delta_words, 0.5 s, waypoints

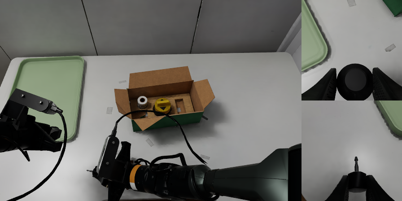R -137 590 144, -79 57 20, 20 -7 98, 16. L -243 495 220, 28 84 46, 92 -9 -39, 32. Camera 698, 0 85 53, 100 0 0

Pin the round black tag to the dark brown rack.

R right 129 down 5 away 22 tipaway 8 ccw 8 tipright 1 close 16 L right 54 down 70 near 4 tipnear 36 ccw 42 tipright 21 close 11
